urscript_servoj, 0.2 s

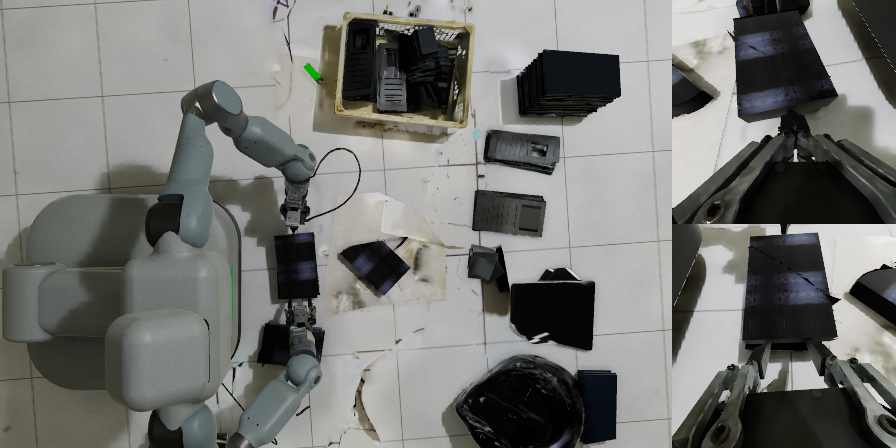R joints -56 50 -25 89 -8 -8 -44, 230 -37 60, -6 60 -80, 100 10 0, 52. L joints 56 -34 28 -80 -4 -18 42, 213 175 62, -8 -68 -73, -99 12 0, 0. Camera 299 240 2021, 3 -2 -100, 100 -1 3
servoj([-0.9740, 0.8729, -0.4408, 1.5454, -0.1456, -0.1385, -0.7643]) # right
rq_move(124) # right
servoj([0.9817, -0.5991, 0.4863, -1.3975, -0.0783, -0.3122, 0.7256]) # left
rq_move(255) # left

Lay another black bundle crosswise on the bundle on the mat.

servoj([-0.9811, 0.8642, -0.4308, 1.6111, -0.1238, -0.1550, -0.7764]) # right
rq_move(128) # right
servoj([0.9887, -0.5772, 0.4760, -1.4674, -0.1086, -0.3002, 0.7236]) # left
